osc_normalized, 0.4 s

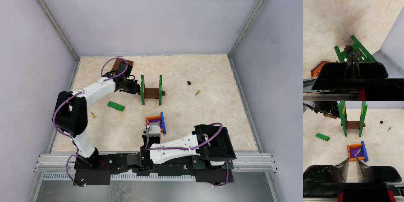R 137 0 116, 96 1 -29, 0 -100 -2, 22. L 394 76 98, 42 -25 -87, 83 -28 48, 0. Camera -108 -19 862, 48 3 -88, 0 -100 -3

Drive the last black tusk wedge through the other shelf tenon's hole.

[0.000, 0.000, 0.000, 0.000, 0.000, 0.000, 0.49, -0.002, 0.003, 0.000, -0.007, 0.003, -0.001, 1.00]
